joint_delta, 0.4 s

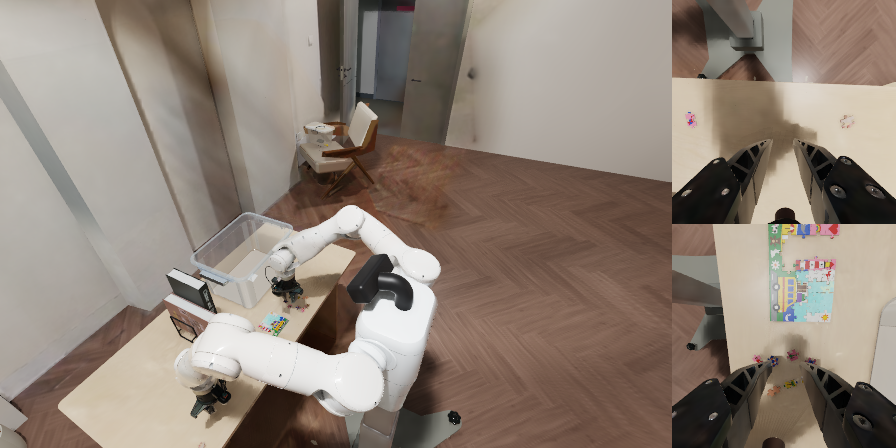R joints 9 -69 -43 -69 45 27 52, 491 -134 72, 0 0 -100, 100 8 0, 39. L joints -29 -65 88 -85 16 -34 -4, 426 322 56, 0 0 -100, -14 99 0, 24. Camera -158 501 1169, 43 -67 -61, -84 -54 0

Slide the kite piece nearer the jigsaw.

R500500500500500500500501 L523450461484421533448499
